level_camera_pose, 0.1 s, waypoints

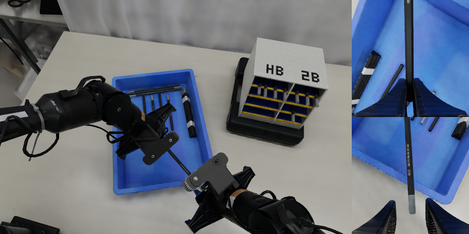R 64 523 113, -33 86 40, 77 0 64, 29. L -42 539 237, 34 93 11, -72 33 -60, 7. Camera 654, 0 87 49, 100 0 0
R516631278467586540577500564029 L490635309534593511428533440007

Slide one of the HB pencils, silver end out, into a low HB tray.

R516637278467586540577500564030 L490635309534593511428533439000
